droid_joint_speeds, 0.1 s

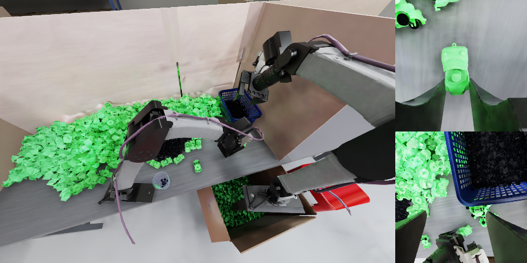R joints 13 89 90 -54 -6 21, 361 -197 246, 56 23 -80, -2 -96 -29, 80. L joints -66 127 96 -36 -1 -2, 194 -135 29, 17 -36 -92, -90 -43 -1, 31. Camera -75 -1 569, 61 3 -79, 3 -100 -2

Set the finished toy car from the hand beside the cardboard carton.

[-0.16, -0.18, -0.31, 0.13, -0.06, -0.30, 0.15, -0.07, 0.03, 0.22, -0.26, -0.16, -0.35, 1.00]
